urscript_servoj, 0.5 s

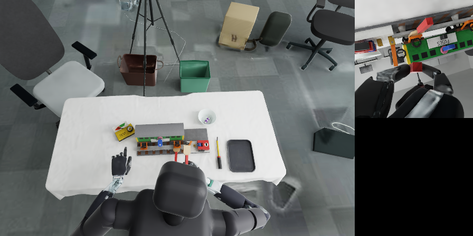R joints -20 -50 51 -124 129 -3 7, 279 -58 114, 89 35 -30, -28 93 25, 14, tips 17 22 127, 21 68 146, 6 39 86, -11 34 83, -29 33 81. L joints 15 28 -16 -129 -79 33 -3, 296 264 161, 83 13 -55, 52 20 83, 53, tips -36 -2 127, -36 79 145, -11 34 85, 6 36 82, 22 39 80. Camera -10 -12 1197, 46 2 -89, 7 -100 2
servoj([-0.3507, -0.8711, 0.8841, -2.1628, 2.2565, -0.0584, 0.1254]) # right
rq_move(219) # right
set_thumb([0.017, 0.022, 0.127]) # right
set_index([0.021, 0.068, 0.146]) # right
set_middle([0.006, 0.039, 0.086]) # right
set_ring([-0.011, 0.034, 0.083]) # right
set_little([-0.029, 0.033, 0.081]) # right
servoj([0.2645, 0.4952, -0.2770, -2.2597, -1.3832, 0.5731, -0.0451]) # left
rq_move(117) # left
set_thumb([-0.036, -0.002, 0.127]) # left
set_index([-0.036, 0.079, 0.145]) # left
set_middle([-0.011, 0.034, 0.085]) # left
set_ring([0.006, 0.036, 0.082]) # left
set_little([0.022, 0.039, 0.080]) # left

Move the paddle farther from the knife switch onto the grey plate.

servoj([-0.2161, -0.8774, 0.7305, -2.1188, 2.1813, 0.0933, 0.2800]) # right
rq_move(255) # right
rq_move(98) # left
set_thumb([-0.036, -0.001, 0.128]) # left
